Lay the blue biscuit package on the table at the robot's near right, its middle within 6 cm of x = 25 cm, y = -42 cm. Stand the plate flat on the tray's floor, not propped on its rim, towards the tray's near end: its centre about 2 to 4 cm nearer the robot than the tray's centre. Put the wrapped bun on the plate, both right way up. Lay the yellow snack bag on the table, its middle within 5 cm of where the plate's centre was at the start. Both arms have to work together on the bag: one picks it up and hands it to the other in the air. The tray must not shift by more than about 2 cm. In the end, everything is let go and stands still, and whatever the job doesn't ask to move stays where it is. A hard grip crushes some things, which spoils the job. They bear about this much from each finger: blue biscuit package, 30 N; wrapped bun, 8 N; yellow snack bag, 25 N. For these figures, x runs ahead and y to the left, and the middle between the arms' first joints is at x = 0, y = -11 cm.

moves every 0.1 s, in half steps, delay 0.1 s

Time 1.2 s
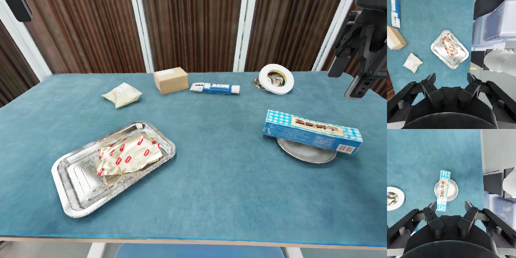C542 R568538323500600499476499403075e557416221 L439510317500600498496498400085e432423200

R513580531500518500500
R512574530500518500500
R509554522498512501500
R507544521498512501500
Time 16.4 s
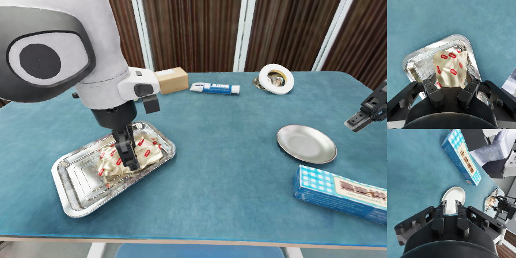C542 R590563325444582491422444473024e575425263 L464579320500600500536500407080e440422265

R528534515485520506500 L504506500
R525534513485520506500 L504506500
R525532513483522507500 L503506501
R529534514483524507500 L503506501
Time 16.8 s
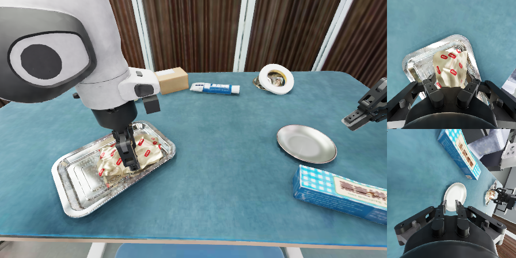C542 R591564328439579494423439482024e577427267 L464579320500600500536500407080e440422265

R531536511483522507500 L503506501
R527534508486518503500 L503506501
R525534503487512501500 L503506501
R521530498489508500500 L503504501
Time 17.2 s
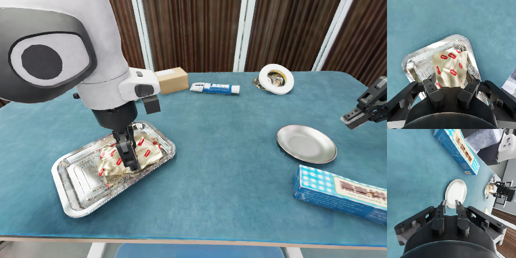C542 R592565330436577496424436489024e579429269 L464579320500600500536500407080e440422265

R518528497489506500500 L503504501
R518526497491506499500 L503504501
R518528497491506499500 L502504499
R517526495491506499500 L502504499
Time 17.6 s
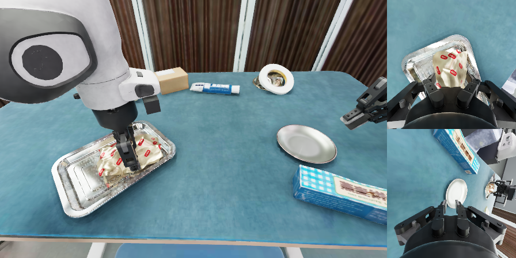C542 R593565330436576496424436492024e580430270 L464579320500600500536500407080e440422265

R512520497493504499500
R506512498
hold
hold
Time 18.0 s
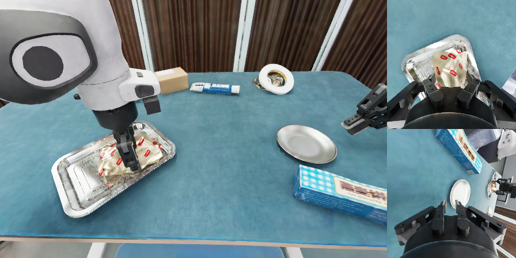C542 R595569330435576495424435496024e581432273 L465579320500600500536500407080e440422266

R498494501
R497494499
R498496496
R500496496
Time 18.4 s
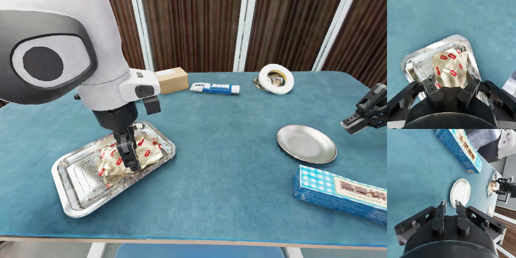C542 R595569330435576495424435496024e581432273 L465579320500600500536500407080e440422266

R500496496
R500496496
R498496496
R498498496
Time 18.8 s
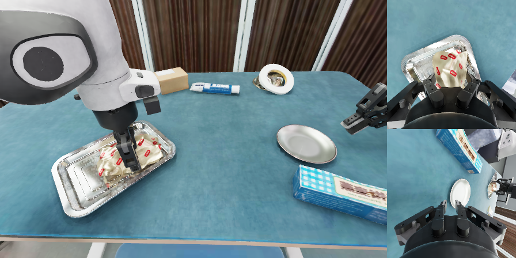C542 R595569330436576495424436496024e581432273 L465579320500600500536500407080e440422266

R498498496
R498500494
R498500494
R498502496
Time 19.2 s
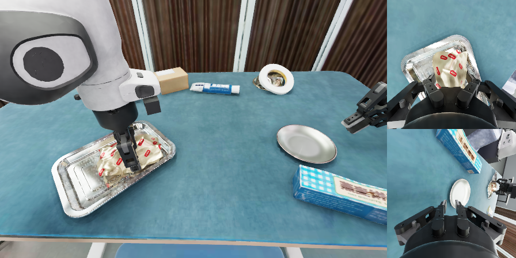C542 R595568330436577495424436495024e581432272 L465580320500600500536500407080e440422266

hold
hold
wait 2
R489518500 L500472500
R476534499502498499500 L500444500
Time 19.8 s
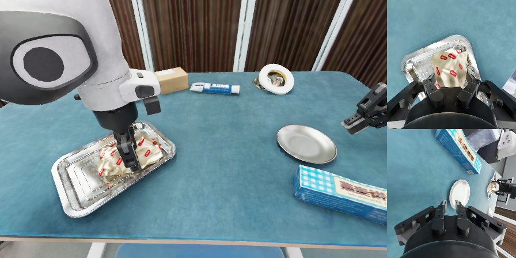C542 R595568330436577495424436496024e581432272 L465580320500600500536500407080e440422265

R469540498 L492418501
R468542500 L478394500
R472540505 L444394501
R478538509 L418402499
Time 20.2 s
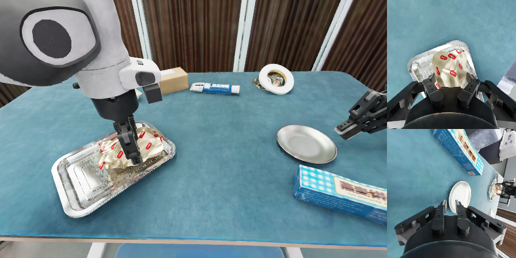C542 R591572328437577493423437495024e581432273 L466573321501600499537498407080e441420259

R483532511505502502500 L415424494
R485530511505502502500 L402444488
R485530511 L399458486
R483528511 L405466485
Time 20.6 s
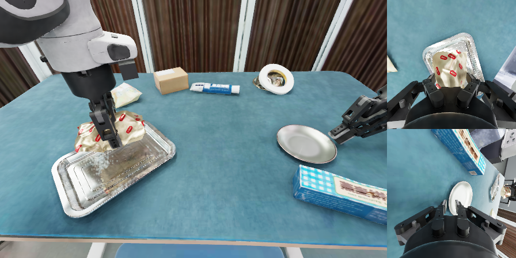C542 R589575328437577493423437495024e581433274 L455564324500600500537500407080e439417248

R487524512 L401468487
R490522513 L404468488
R495518513 L410468485
R495516513 L432470483
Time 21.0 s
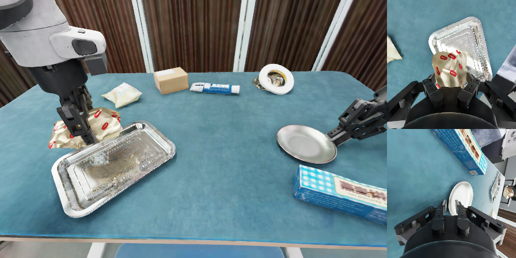C542 R588576328437577494423437496024e581433274 L442563325501600500537500407080e437417246

R495516513505500502495 L443472482
R495518513505500502495 L452472483
R498516510 L454472482499506503500
R501514508 L455472484499506503500
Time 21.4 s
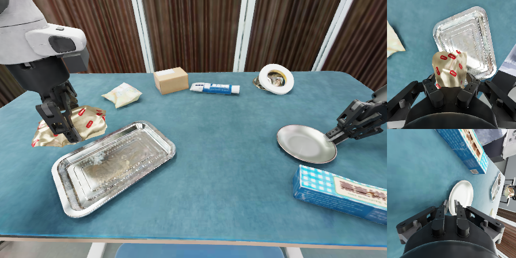C542 R587577328436577495423436495019e581434275 L435562326501600500538500407080e435416245

R505508507 L459472484
R505506507 L463474485
R502506506 L465474484
R502506506 L470474484
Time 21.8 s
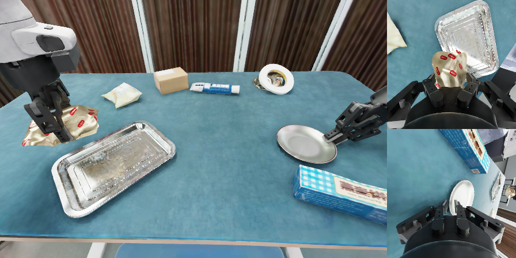C542 R587578329436577495423436494019e581434276 L431561326501600500538500407080e434416245

R505506507500500500494 L476474484
R505508507500500500494 L481474486
R507506506500500500490 L485474485
R505506502500500500494 L486476486
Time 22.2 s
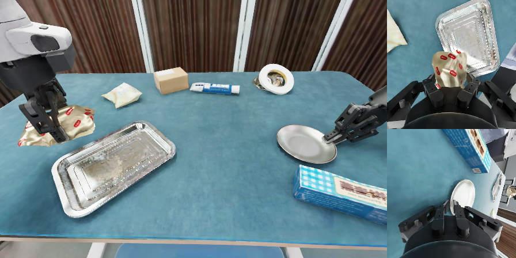C542 R587579329436577495423436494012e581435277 L429561326501600500537500407080e434416244

R507504501500500500488 L487476488
R506504500500500500491 L491482493
R506504500500500500492 L497488493
R506504500500500500492 L501496493
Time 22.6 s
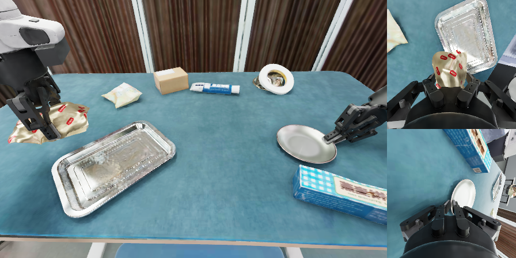C542 R587579329436577495423436494008e581435277 L427558325500600500536500407080e435416241

R506504500 L504502494
R506504500 L503506497
R506504500 L503506501
R506504500 L502504504
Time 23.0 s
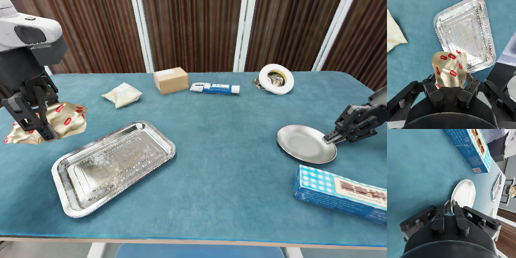C542 R587579329436577495424436494008e581435277 L427558324500600500535500406080e435416239

R506504500 L502502506
R506504500 L500502504
R506504500 L500502504
R506504500 L500502504
R506504500 L500502504
R506504500 L500502506
R506504500 L502502506
R506504500 L502502506
R506504500 L502502504
R506504500 L502504504
R506504500 L501504502
R506504500
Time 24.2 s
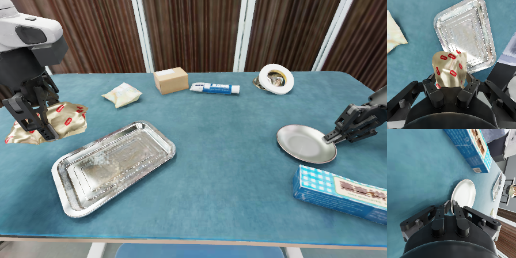C542 R587579329436577495424436494008e581435277 L427558324500600500535500406080e435416239

R506504500
R506504500
R506504500
R506504500
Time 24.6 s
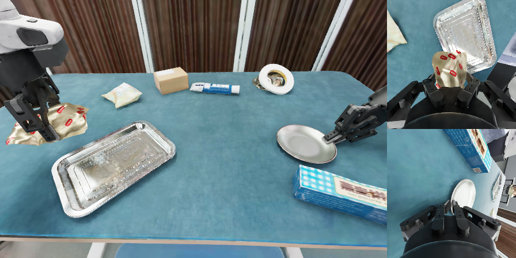C542 R587579329436577495424436494008e581435277 L427558324500600500535500406080e435416240

R506504500
R506504500
R506504500
R506504500
R506468500
R506432500
R486392497
R465358493498498501492
R435374484494492502493
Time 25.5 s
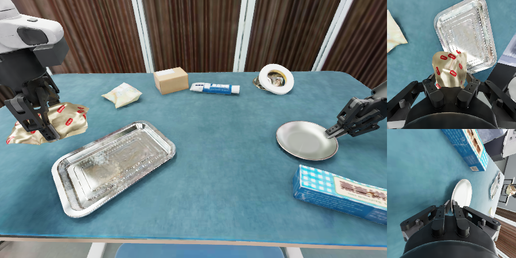C542 R587574332436577497424436493006e579433275 L427558324500600500535500406080e435416240

R410402470494488500495
R397436460492484501500
R415460457492486501500
R418474458490486502500
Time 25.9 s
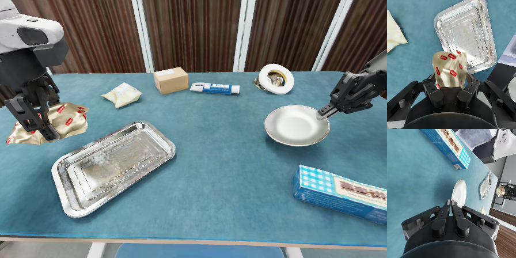C542 R575561333435576494425435488003e573427267 L427558324500600500535500406080e435416240

R421480461492486501497
R414480464492486501497
R426480468493490499497
R423478471495490498497
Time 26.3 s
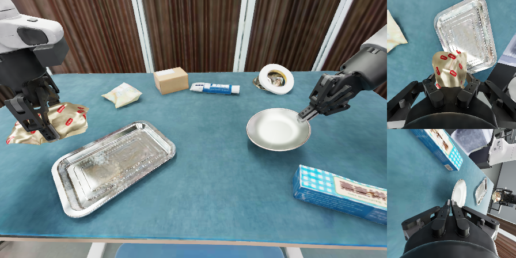C542 R563562331434574487428433484003e570426267 L427558324500600500535500406080e435416240

R419478473497490499497
R412478476497490499497
R426480479497494499497
R424482479497492499497
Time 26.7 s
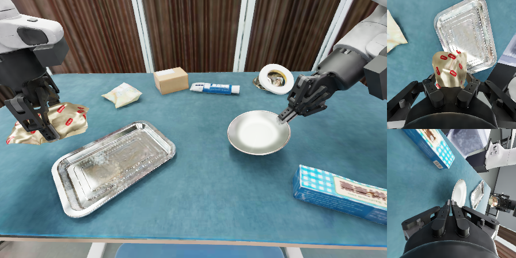C542 R551561330434573481430432479003e567425267 L427558324500600500535500406080e435416240

R422482478497492499497
R413482478497492499497
R431482479497494497497
R428484478497492497497
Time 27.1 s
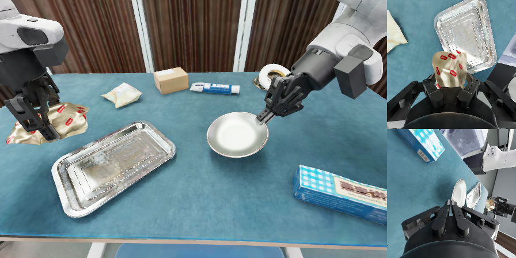C542 R538561329435572476432431476003e564425267 L427558324500600500535500406080e435416240

R424484479499492498497
R416484480499492498497
R432486483497494499497
R430488481497492497497
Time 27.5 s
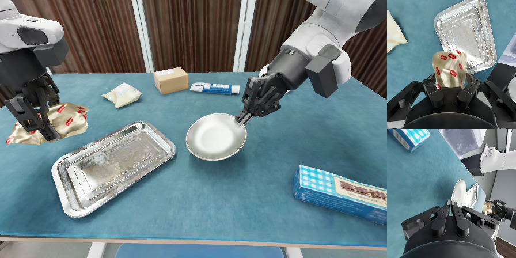C542 R526561328436571472435430471003e560425267 L427558324500600500535500406080e435416240

R427490485497492499497
R419490486497490499497
R433492491497492499497
R429494495497492499497
